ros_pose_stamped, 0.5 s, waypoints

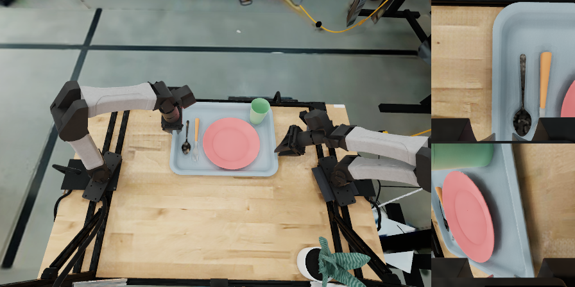R 98 -233 82, 16 65 -74, -21 -71 -67, 27. L 165 186 104, 25 1 -97, 3 -100 -1, 22. Camera -265 35 927, 43 -2 -90, 1 -100 2
right_pose: {position: {x: 0.0983, y: -0.2331, z: 0.0816}, orientation: {x: -0.925, y: 0.126, z: -0.037, w: 0.357}}
right_gripper: {position: 0.0266}
left_pose: {position: {x: 0.1652, y: 0.1857, z: 0.1039}, orientation: {x: -0.992, y: -0.013, z: -0.125, w: 0.005}}
left_gripper: {position: 0.0217}

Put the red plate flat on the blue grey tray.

right_pose: {position: {x: 0.1095, y: -0.2206, z: 0.1002}, orientation: {x: -0.910, y: 0.125, z: -0.055, w: 0.393}}
right_gripper: {position: 0.0263}
left_pose: {position: {x: 0.1649, y: 0.1861, z: 0.1043}, orientation: {x: -0.992, y: -0.013, z: -0.125, w: 0.005}}
left_gripper: {position: 0.0220}
